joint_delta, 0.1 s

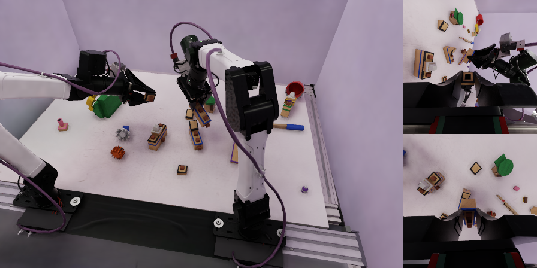R joints 32 106 95 -54 -1 -11, 358 -91 152, 36 25 -90, 67 -74 6, 31. L joints -23 80 47 7 29 -73, 325 57 202, 57 -73 -38, 16 -35 92, 31. Camera -346 -219 727, 70 11 -71, 15 -99 0

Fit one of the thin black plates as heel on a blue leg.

R529417394675491403488 L499500500508488500489
